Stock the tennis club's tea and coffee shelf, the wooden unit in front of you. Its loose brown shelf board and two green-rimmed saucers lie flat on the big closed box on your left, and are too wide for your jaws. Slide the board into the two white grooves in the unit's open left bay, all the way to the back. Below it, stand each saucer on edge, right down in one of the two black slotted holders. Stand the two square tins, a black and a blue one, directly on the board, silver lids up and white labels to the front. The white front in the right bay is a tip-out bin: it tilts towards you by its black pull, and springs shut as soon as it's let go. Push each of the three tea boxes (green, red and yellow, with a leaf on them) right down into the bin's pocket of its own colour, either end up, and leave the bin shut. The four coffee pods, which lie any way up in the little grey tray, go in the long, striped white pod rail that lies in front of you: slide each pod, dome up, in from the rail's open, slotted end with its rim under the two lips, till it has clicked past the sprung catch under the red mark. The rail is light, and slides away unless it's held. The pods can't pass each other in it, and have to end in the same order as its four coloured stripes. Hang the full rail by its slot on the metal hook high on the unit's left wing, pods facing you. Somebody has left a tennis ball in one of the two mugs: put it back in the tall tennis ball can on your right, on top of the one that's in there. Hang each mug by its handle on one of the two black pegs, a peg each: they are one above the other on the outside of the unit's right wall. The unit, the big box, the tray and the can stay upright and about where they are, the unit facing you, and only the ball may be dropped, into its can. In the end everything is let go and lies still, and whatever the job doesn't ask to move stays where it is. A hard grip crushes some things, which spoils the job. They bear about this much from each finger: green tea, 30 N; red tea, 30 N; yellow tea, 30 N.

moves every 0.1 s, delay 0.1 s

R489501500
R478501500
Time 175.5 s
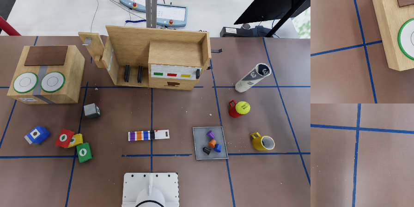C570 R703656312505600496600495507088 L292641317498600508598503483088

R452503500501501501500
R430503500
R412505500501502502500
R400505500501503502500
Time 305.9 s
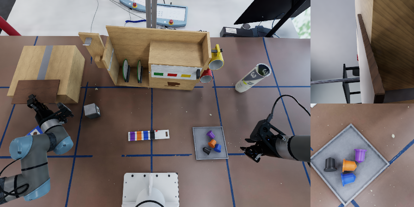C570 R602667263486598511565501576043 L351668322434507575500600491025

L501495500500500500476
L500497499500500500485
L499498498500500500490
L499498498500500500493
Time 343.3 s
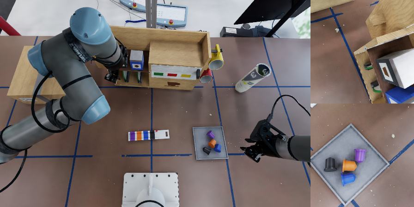C570 R602667263486598511565501576043 L466639336501597524523476595067

L515534440493402480500
L516536439493399481500
L516538437492396481500
L516541436492394482500
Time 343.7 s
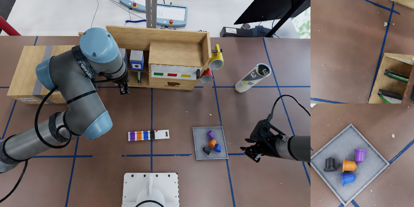C570 R602667263486598511565501576043 L469645326500598520465481592067

L517543434492391482500
L517546433492389483500
L518548431492386484500
L519551430492383485500
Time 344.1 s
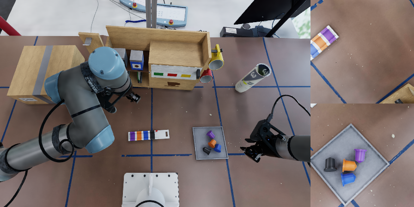C570 R602667263486598511565501576043 L472653313500599514411493545067

L519554428492381486500
L519558427492378487500
L520561425493375489500
L519565425493373491500
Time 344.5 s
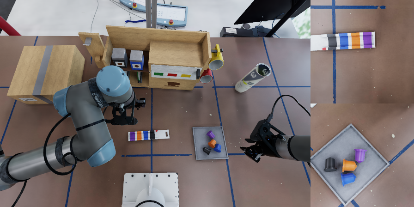C570 R602667263486598511565501576043 L475661303500600510401501489067

L519568424492372493500
L518567427492377495500
L517566429492382496500
L515559438493396497500
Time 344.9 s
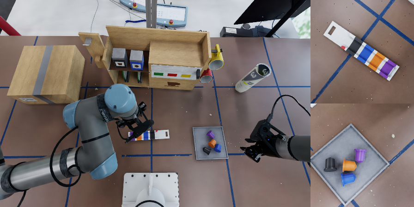C570 R602667263486598511565501576043 L478670292500600506428504431067

L513551446494410498500
L510540457495429499500
L507530469497448500500
L504519480498466500500
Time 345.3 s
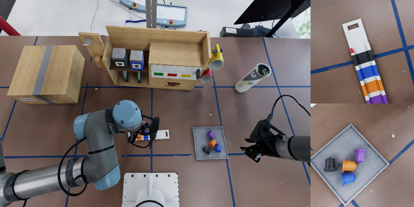C570 R602667263486598511565501576043 L481681281500600501483501401067

L502510489499482500500
L501505495499491500500
L500502498500496500500
hold
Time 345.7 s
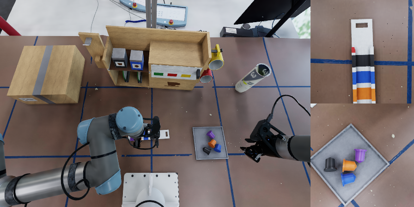C570 R602667263486598511565501576043 L482684277500600500505500400067

hold
hold
hold
hold
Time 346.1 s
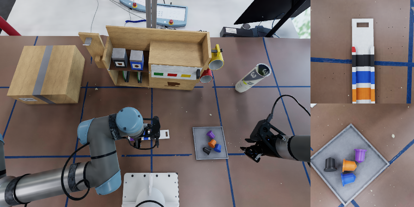C570 R602667263486598511565501576043 L482685277500600500506500400067

L500510501
L500520501
L500534502
L500544502
L500543501
L499539501
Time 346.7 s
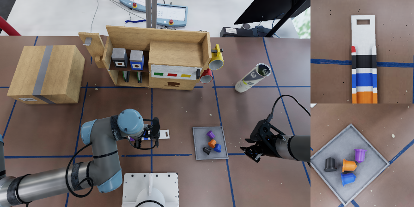C570 R602667263486598511565501576043 L482693278500600500506500400067

L499532500
L499526500
L500518500500500500460
L500511500500500500460
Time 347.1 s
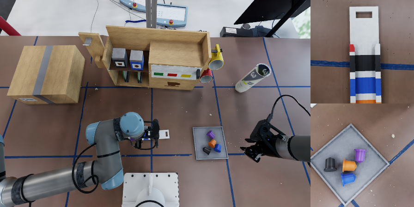C570 R602667263486598511565501576043 L482700278500600500506500400067

L500506500500500500460
L500503500
L500501500500500500460
L500501500499500500460
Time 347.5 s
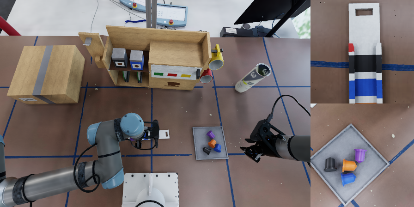C570 R602667263486598511565501576043 L482701278500600500506500400047

L491498499499500500460
L482495499499500500460
L466495498
L452495498
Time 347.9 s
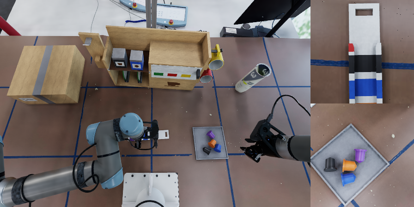C570 R602667263486598511565501576043 L479701277500600500506500400047

L455497498
L461499499
L474500499
L484500500
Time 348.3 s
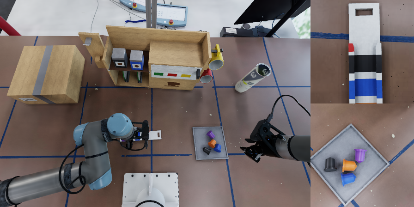C570 R602667263486598511565501576043 L469701277500600499506499400047

L492499501
L496498501
L498498501
L500498501
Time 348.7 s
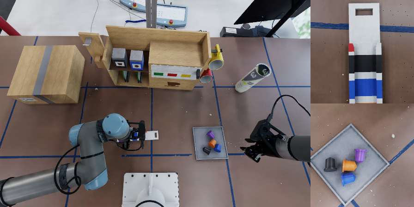C570 R602667263486598511565501576043 L466701277500600499506499400047

hold
hold
hold
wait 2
R496508503499506499460
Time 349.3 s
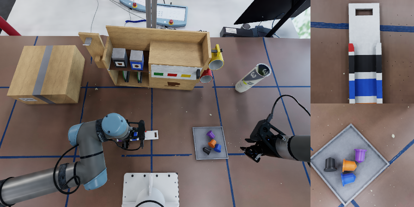C570 R602667263486598511565501576043 L466701277500600499506499400047

R491517506497513497460
R482533512494526495460
R475546517491537494490
R471554520489543493473
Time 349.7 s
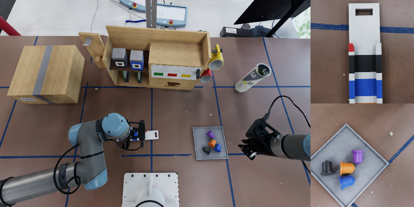C570 R599672265490599509575501567011 L467701277500600499506499400047

R468559521488546492490
R473557518490538494500
R479554514493529495500
R485550509496518497500
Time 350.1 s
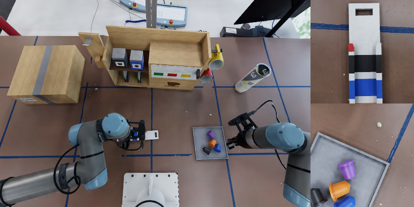C570 R593686269498600502593501537000 L467701277500600499506499400047

R490546505498511498500
R486534500499506499500
R481523496
R475513493
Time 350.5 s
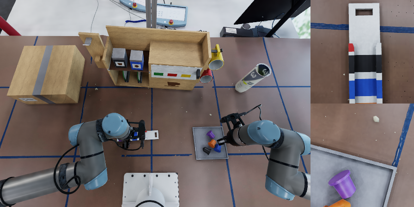C570 R590696270500600500596500528000 L467701277500600499506499400047

R472507492
R470503491
R469502491
R471501491
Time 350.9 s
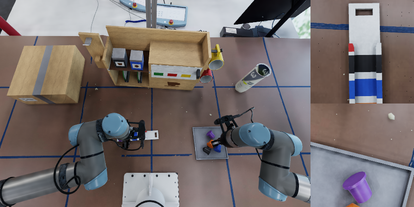C570 R584698269500600500596500528000 L467701277500600499506499400047

R473500492
R480499494
R487499496
R492490498
